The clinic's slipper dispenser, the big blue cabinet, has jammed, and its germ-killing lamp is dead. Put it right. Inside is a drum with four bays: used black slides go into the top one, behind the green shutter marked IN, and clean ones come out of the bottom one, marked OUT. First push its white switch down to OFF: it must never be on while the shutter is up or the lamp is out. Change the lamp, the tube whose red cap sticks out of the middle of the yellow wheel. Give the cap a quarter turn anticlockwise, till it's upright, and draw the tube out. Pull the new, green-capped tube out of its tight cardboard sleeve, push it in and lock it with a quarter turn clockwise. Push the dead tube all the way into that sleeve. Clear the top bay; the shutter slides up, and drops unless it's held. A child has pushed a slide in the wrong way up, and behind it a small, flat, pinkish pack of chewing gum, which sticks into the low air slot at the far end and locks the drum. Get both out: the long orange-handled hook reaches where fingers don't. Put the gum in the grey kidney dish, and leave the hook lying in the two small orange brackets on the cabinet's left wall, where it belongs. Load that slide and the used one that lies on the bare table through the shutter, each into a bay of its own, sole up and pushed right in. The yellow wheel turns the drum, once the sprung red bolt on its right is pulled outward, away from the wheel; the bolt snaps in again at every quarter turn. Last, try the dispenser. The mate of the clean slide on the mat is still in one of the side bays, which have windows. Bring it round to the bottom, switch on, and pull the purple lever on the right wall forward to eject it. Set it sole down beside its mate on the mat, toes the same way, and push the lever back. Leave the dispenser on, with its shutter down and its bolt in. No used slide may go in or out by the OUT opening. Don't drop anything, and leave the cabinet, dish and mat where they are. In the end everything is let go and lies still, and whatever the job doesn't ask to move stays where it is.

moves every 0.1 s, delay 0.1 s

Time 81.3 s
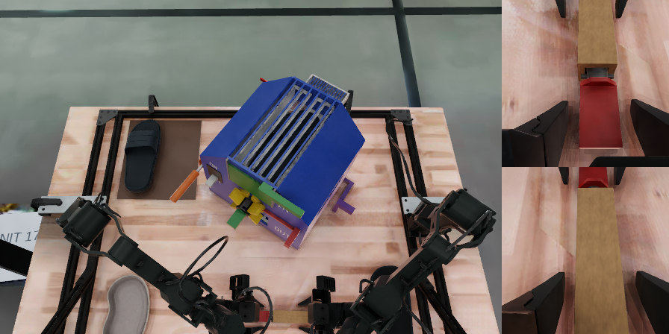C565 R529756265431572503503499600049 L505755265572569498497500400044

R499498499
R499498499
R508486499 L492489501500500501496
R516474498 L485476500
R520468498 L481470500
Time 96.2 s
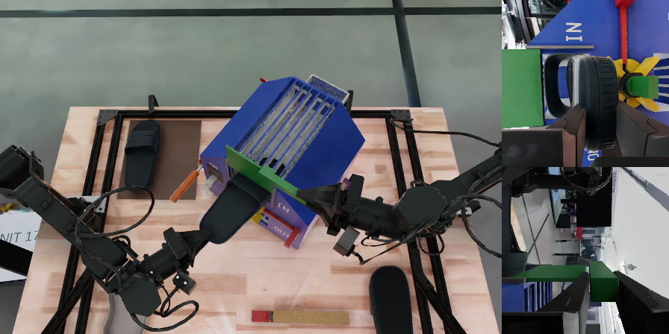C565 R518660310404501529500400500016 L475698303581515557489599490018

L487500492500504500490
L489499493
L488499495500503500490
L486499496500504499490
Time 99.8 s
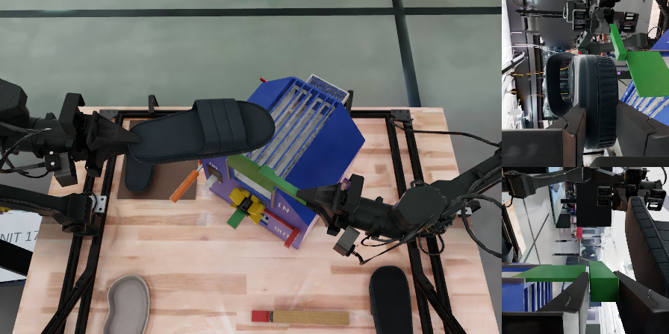C565 R518660310404501529500400500016 L455635325599515494485599499018

L502502501
hold
hold
hold
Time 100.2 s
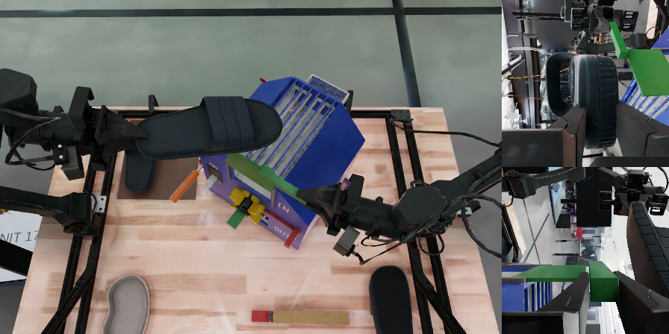C565 R518660310404501529500400500016 L455635326599516496484599498018

hold
L506501501
L523507507501502500490
L542516517502505501490
L555526529503507502490
L559537543503508502490
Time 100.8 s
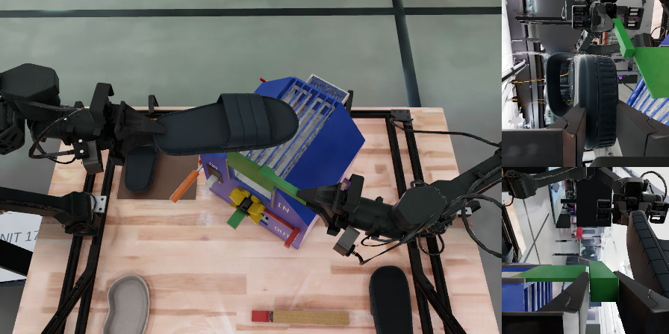C565 R518660310404501529500400500016 L469641332598516490484599501018

L551543552503508500490
L538545557503508499490
L525545554502507499490
L512537545501506499490
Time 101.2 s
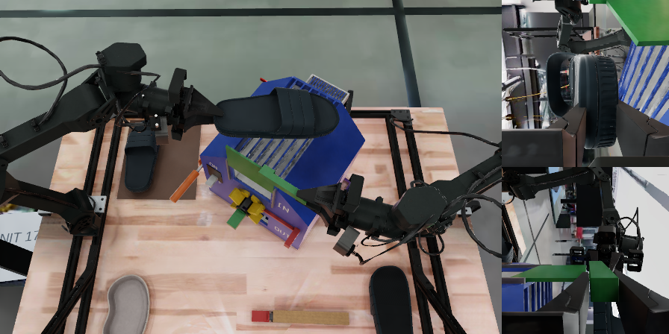C565 R518660310404501529500400500016 L486659355597517481484599505018

L504523528501504499490
L501510511
hold
hold
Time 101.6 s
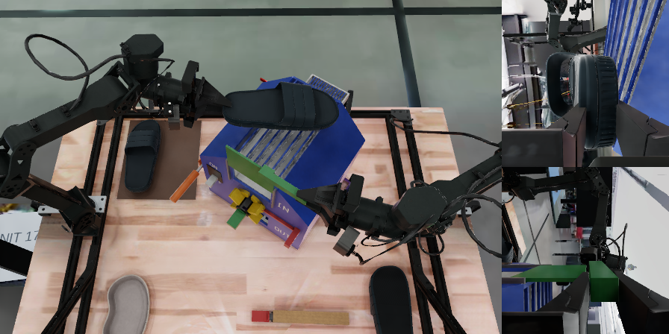C565 R518660310404500529500400500016 L487665361596516478485599506018

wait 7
L500505500
L500511501
L500514500
L500515500
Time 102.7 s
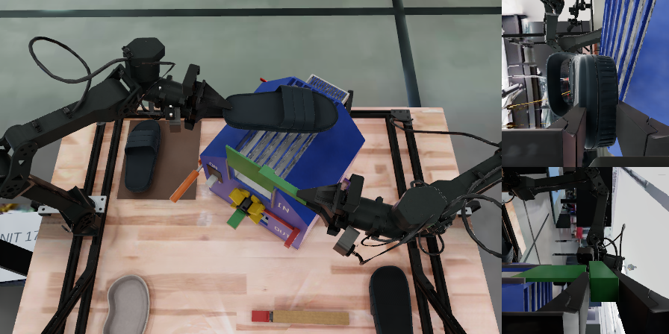C565 R518660310404500529500400500016 L487669361596516478485599506018

L500515500
L501514500
L501509500500500500523
L500503499500500500523
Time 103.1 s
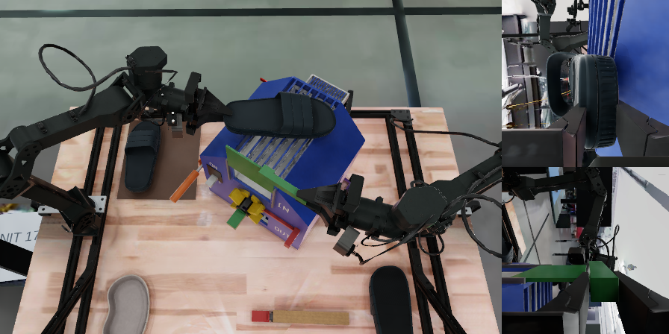C565 R518660310404500529500400500016 L487673361596515478486599507022

L500500500500500500517
hold
hold
hold
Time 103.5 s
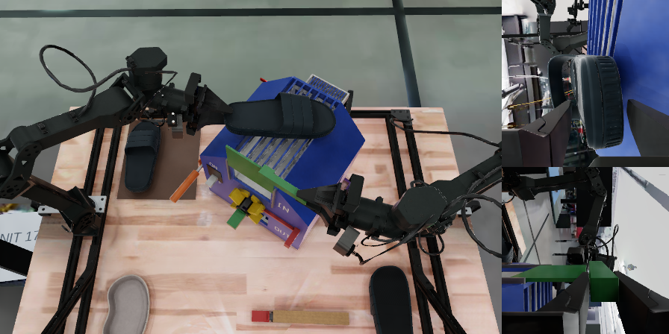C565 R518660310404500529500400500016 L487673361596515478486599507039

hold
L494500501
L489498503
L487498503
L488498502
L489499502
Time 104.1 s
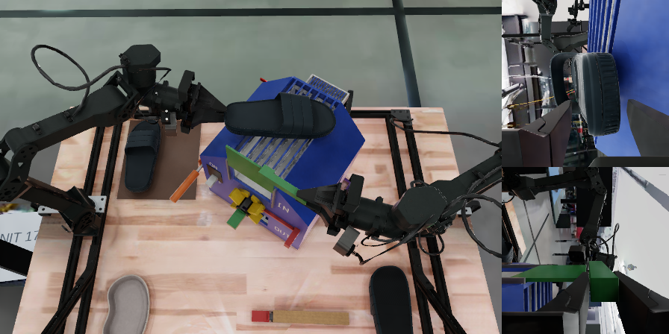C565 R518660310404500529500400500016 L483672362596515478486599507039

L490498502
L493500502
L487487503
L480476504
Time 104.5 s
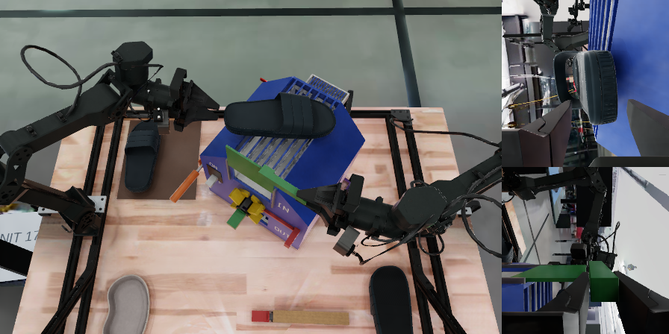C565 R518660310404500529500400500016 L479671364596515478486599506039

L485480503
L495494500
hold
hold
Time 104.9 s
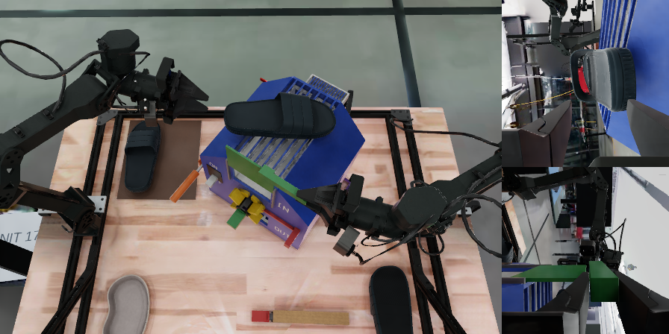C565 R518660310404500529500400500016 L475665364596515477487599507039

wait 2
L500501501499499501500
L500501500498499502500
L500502499496499502500
L499503497493498502500
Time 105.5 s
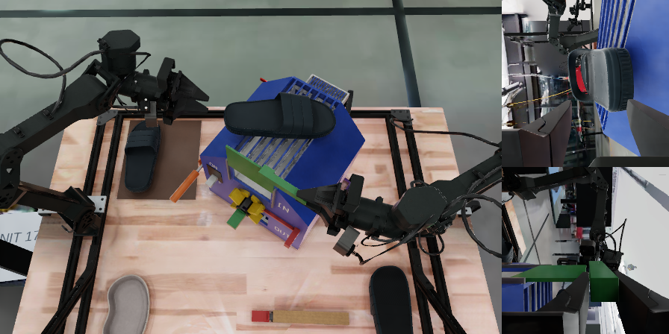C565 R518660310404500529500400500016 L475666364596516478484599504039

L499506496491497503500
L499506496489497504500
L499507495487496504500
L499508494485495505500
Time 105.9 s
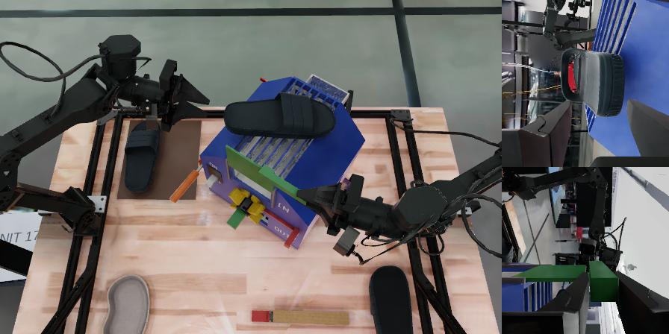C565 R518660310404500529500400500016 L475668362596518480480597488039

L499509493483495505500
L498510494482494505500
L497512493481493506500
L497513493479492506500
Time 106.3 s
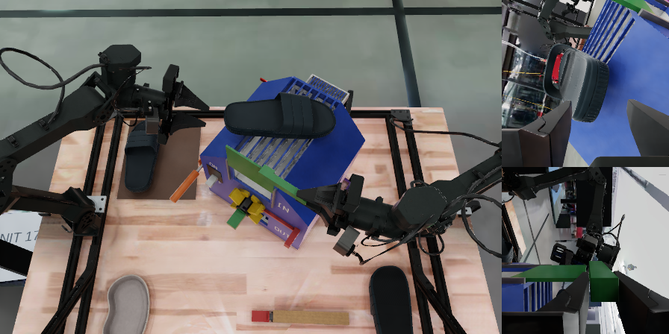C565 R518660310404500529500400500016 L474672360596521483474589463039

L497514492478492506500
L496515492477491507500
L495514492477490506500
L495516493476489506500
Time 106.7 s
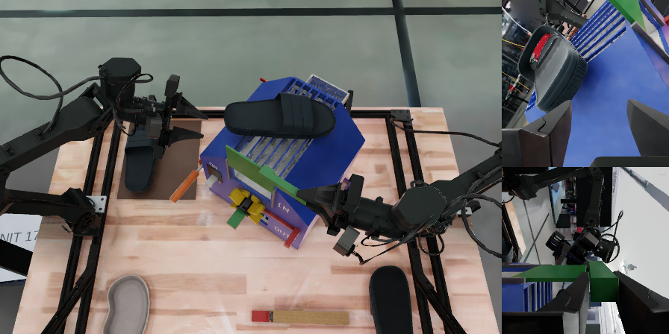C565 R518660310404500529500400500016 L472678356596527489473571435039

L495517492475490506500
L494516492475489506500
L493517492474488506500
L492518492474487505500
